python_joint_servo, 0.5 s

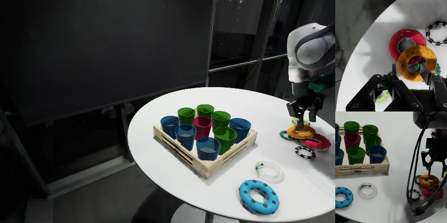R joints -18 27 3 -115 -13 123 12, 495 -170 74, -33 -6 -94, 27 95 -15, 50. Camera 286 563 448, 76 -42 -49, -51 -86 -4
arm.servo_j([-0.319, 0.470, 0.045, -2.009, -0.231, 2.146, 0.208])
arm.gripper.move(0.050)

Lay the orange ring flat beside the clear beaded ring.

arm.servo_j([-0.310, 0.509, 0.023, -2.036, -0.272, 2.229, 0.248])
